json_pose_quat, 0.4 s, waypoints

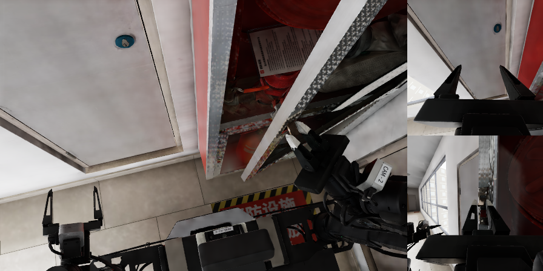R 169 -133 396, 60 55 58, 67 -74 1, 17. L 205 303 167, 100 -8 0, -8 -95 -30, 81. Camera 51 46 862, 31 -7 -95, -23 -97 0
{"right": {"position": [0.169, -0.133, 0.396], "rotation": [0.318, -0.428, -0.168, -0.829], "gripper": 0.017}, "left": {"position": [0.205, 0.303, 0.167], "rotation": [0.081, -0.695, 0.137, -0.702], "gripper": 0.081}}

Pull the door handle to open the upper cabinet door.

{"right": {"position": [0.124, -0.152, 0.398], "rotation": [0.370, -0.402, -0.184, -0.817], "gripper": 0.000}, "left": {"position": [0.244, 0.262, 0.196], "rotation": [0.067, -0.676, 0.215, -0.702], "gripper": 0.073}}
